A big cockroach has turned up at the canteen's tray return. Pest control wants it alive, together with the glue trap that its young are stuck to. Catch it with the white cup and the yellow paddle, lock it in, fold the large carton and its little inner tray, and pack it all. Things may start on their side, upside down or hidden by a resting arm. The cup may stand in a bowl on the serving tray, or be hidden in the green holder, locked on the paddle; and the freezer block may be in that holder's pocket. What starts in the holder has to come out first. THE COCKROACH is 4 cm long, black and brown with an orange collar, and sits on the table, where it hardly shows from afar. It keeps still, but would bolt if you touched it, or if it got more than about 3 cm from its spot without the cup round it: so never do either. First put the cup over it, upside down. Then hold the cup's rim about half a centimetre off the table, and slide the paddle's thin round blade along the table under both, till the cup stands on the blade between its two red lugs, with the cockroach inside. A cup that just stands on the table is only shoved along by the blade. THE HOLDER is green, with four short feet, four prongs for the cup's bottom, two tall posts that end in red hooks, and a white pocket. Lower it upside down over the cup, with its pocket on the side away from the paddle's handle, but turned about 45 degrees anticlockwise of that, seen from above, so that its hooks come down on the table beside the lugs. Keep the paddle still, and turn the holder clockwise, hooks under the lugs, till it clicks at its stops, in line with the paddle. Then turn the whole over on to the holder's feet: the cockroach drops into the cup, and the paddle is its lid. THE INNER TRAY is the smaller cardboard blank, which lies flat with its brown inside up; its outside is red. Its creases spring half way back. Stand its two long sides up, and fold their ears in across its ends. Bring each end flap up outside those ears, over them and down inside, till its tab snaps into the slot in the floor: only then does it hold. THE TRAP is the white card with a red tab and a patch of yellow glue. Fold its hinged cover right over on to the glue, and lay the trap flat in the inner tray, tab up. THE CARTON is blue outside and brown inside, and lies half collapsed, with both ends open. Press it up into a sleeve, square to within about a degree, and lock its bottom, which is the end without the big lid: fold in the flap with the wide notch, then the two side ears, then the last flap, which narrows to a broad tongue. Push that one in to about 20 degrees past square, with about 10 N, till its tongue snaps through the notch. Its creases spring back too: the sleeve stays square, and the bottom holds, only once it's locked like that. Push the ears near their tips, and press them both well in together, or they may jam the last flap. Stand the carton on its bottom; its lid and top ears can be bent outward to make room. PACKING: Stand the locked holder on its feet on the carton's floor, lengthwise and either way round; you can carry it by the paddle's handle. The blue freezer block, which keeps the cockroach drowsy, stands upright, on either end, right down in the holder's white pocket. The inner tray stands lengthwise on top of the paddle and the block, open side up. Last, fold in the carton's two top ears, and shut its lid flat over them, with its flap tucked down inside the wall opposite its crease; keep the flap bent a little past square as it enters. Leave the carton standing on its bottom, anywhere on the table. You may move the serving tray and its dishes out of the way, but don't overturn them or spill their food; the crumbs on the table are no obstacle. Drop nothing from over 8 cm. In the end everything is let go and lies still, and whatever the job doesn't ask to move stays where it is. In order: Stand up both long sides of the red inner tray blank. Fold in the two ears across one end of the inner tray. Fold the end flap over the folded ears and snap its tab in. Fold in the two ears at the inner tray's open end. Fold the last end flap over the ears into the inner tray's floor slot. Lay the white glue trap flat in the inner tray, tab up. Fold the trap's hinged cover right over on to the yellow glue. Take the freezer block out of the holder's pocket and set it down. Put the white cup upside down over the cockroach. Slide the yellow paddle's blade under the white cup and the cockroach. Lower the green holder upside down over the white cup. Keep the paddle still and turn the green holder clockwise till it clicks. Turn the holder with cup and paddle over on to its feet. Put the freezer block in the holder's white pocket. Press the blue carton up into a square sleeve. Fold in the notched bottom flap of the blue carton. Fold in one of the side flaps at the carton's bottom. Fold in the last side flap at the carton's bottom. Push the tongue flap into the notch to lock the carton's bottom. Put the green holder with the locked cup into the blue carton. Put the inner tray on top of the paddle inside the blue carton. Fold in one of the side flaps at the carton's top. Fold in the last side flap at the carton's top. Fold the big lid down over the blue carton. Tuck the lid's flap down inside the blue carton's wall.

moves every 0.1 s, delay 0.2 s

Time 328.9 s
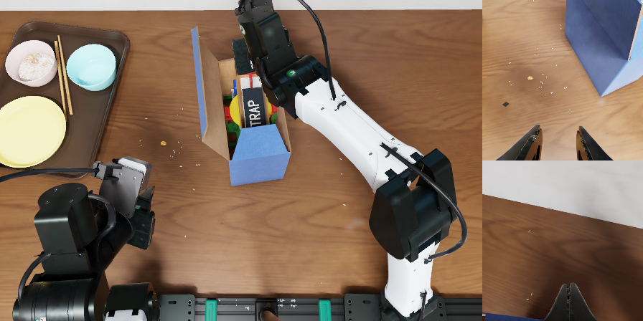C570 R502674376481560578597498525000 L458662297524565572595501468022

R495512465487497499500
R494511469487498499500
R495512477489498500500
R494510487492499502500
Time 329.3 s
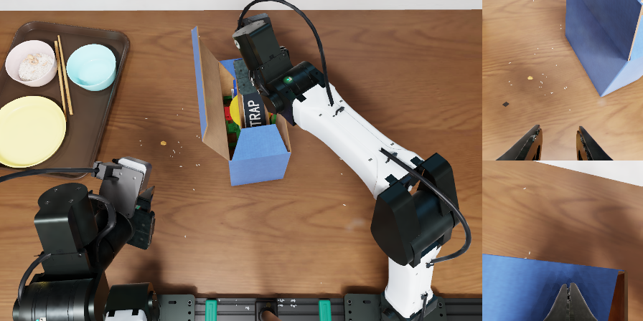C570 R504682367486572568597495524000 L458662297524565572595501468022

R491505493495499503500
R491504494496498502500
R490504495497497502500
R489505495497497502500
